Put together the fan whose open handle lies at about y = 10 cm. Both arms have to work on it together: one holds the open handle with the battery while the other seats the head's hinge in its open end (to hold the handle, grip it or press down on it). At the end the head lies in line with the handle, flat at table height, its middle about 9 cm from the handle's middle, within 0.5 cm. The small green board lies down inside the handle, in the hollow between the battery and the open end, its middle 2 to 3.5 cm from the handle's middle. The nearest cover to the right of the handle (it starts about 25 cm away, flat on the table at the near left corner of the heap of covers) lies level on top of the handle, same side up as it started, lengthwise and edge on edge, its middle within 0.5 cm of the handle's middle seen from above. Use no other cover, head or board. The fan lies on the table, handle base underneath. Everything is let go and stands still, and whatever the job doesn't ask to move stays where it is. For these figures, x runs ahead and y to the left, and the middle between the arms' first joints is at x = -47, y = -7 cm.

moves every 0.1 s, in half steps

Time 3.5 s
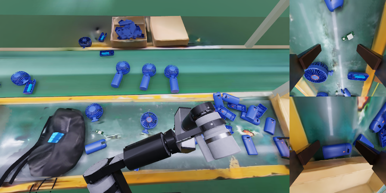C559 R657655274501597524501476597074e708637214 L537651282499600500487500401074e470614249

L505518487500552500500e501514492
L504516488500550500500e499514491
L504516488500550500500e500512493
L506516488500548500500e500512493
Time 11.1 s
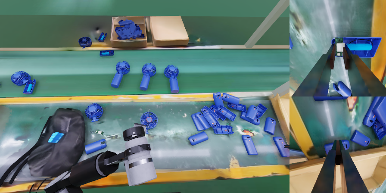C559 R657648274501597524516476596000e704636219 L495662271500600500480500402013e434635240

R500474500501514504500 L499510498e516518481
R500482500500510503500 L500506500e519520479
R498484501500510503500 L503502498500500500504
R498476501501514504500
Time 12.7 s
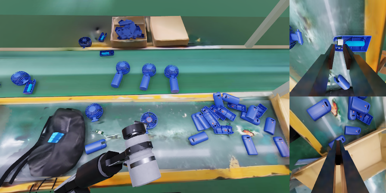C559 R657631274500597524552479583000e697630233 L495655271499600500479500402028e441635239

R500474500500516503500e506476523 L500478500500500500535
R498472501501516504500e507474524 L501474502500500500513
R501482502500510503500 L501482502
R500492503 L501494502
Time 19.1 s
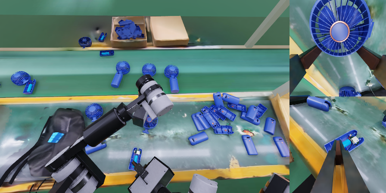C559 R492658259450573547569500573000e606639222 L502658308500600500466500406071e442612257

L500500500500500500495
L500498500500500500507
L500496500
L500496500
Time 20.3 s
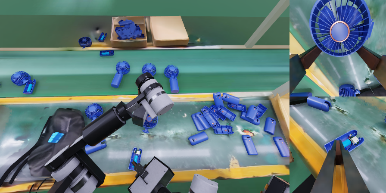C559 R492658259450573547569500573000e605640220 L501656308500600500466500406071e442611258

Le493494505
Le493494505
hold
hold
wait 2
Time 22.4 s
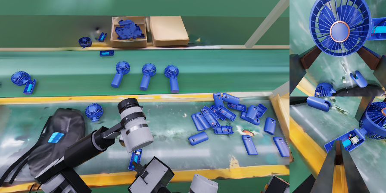C559 R492658259450573547569500573000e605640220 L491657288500600500475500403071e430625249

L499504498500498500500
L500504500
L499504498e510512490
L499506498e512514489
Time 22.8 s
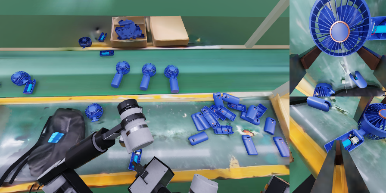C559 R492658259450573547569500573000e605640220 L491657287500600500476500403071e431626248

L502506499
L500504500
L500504500
hold
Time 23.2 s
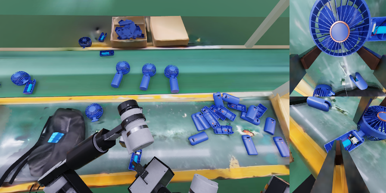C559 R492658259450573547569500573000e605640220 L491658287500600500476500403071e431627248

hold
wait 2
L500500500500500500514
R500500500
R500498500 L492500503
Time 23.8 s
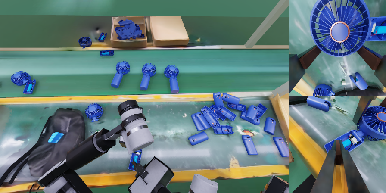C559 R492658259450573547569500573000e605640220 L490658287500600500475500403073e431627248

R502498499 L486498505
R500494500 L492488503
R500492500 L498482501
R500494500 L500486500e512502499
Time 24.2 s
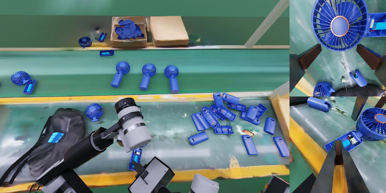C559 R492657259450573547569500572000e605640220 L489656288500600500475500403073e431626248

R500486500 L500482500e514500500
R500476500 L502476499
R498484501 L501484502
R500482500 L501482502
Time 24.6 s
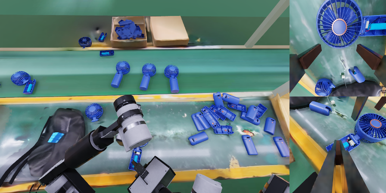C559 R492653259450573547569500572000e604639221 L489652288500600500475500403073e433625249

R500476500 L500474500
R498472501 L501472502
R500480500 L501480502
R499492498 L501490502
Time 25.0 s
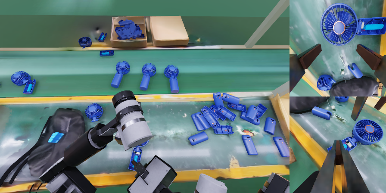C559 R492649259450573547569500573000e602637222 L489648288500600500475500403073e434623250

hold
hold
hold
R506502505e508502504
R522506517498498501500e525506514
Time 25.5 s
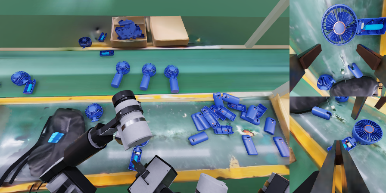C559 R493649260450573546568501573000e604637224 L489648288500600500475500403073e434623250

R544510530496498501500e546508531
R567512546494498499500e567508543
R589512557494496499500e588508553
R608506563496496501500e609504558
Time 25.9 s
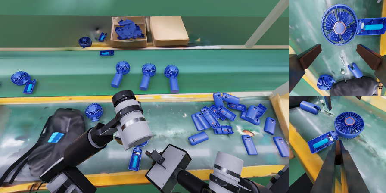C559 R509651269448575542566504575000e620638233 L489648288500600500475500403073e434623250

R626496568496496501500e628498559
R638486564496496501500e638488557
R649474559497494502500e651478550
R658462550498494501500e658470540
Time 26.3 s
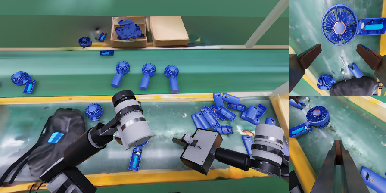C559 R539646282445575536562508578000e651635244 L489648288500600500475500403073e434623250

R666452537500494500500e666458530
R666444520503492500500e668450516
R660440502504492499500e661446499
R654438487503492498500e652440486
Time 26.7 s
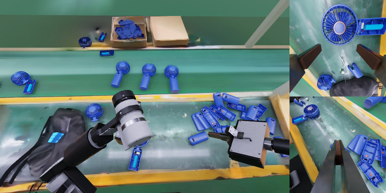C559 R574634283442575533556507582000e686625246 L489648288500600500475500403073e434623250

R645440473505490497500e645436473
R628446463504492495500e628440463
R615452455504494495500e612444458
R599460452504492495500e597448451
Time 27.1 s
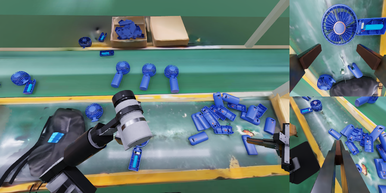C559 R600623273443576531550503586000e711614238 L489648288500600500476500403073e434623250

R584470453502494496500e583454451
R566476461502496496500e563464458
R545484471e544470472
R518492480500498500500e556438482
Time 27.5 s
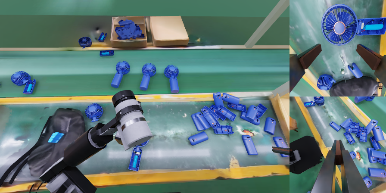C559 R613618266444577530548501588000e714619230 L489648288500600500476500403073e434623250

R501498492e587392495
Re602372499
Re604372498
Re604372498
Re604372498
Re480520499 L518506502500496497500e509502499
Re480520499 L567516504503486490500e531504495
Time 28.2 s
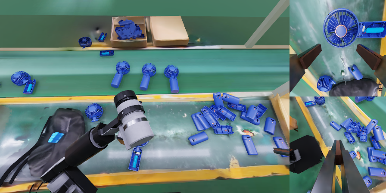C559 R613618265444577530547500588000e711622230 L493649288502600501479502402073e437623250

L627526506505474482500e560506492
L674530504504464475500e584504487
L703526499503458469500e598502482
L710516492501458467500e600498479
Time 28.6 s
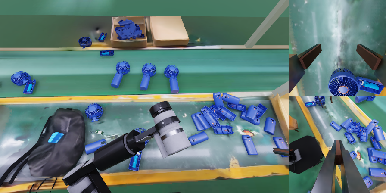C559 R613618265444577530547501588000e710623230 L533654290522597508510506401073e453624247

L705506485500462468500e599492477
L675496482498468472500e584490477
L637492482498476477500e564490479
L581492487498486484500e537496486
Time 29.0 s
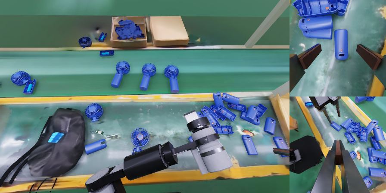C559 R613618265444577530547501588000e710623230 L567653287539591514532501405073e469622243

L530498494498496494500e515498494
hold
hold
hold
hold
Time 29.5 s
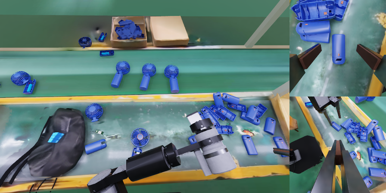C559 R613618265444577530547501588000e710623230 L569653286540591514533500406073e471622242

L500512500500500500484
L500524500500498500484
L499528498501498502494
L499528498
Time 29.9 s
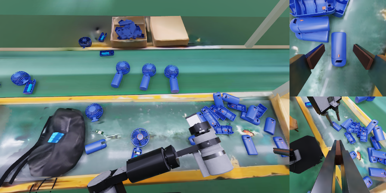C559 R613618265444577530547500588000e710623230 L569657286539591515534500406058e470624241

L500526500
L500528500e490506500
L500524500e490506500
L498516501
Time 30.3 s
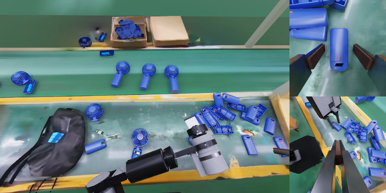C559 R613618265444577530547500588000e710623230 L569663286539591515534500406058e469625240

L499512498
L499506498500498500472
L500502500500498500472
L500500500500500500489
